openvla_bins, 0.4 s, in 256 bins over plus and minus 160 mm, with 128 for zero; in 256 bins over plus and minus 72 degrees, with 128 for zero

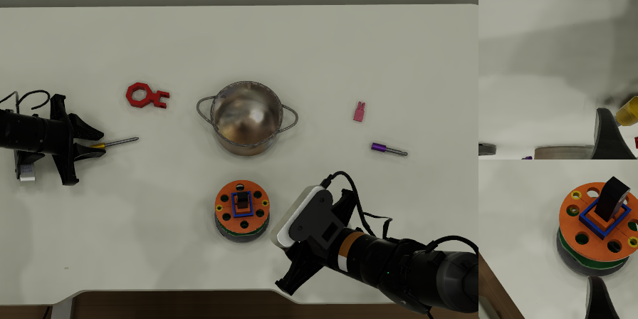R 71 100 762, -56 -13 82, 61 -74 30, 42. L -256 -28 941, 66 11 75, -25 -90 35, 25. Camera 885, 0 -37 -93

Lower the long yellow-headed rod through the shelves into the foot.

128 128 128 128 128 128 104 128 128 128 128 128 128 23
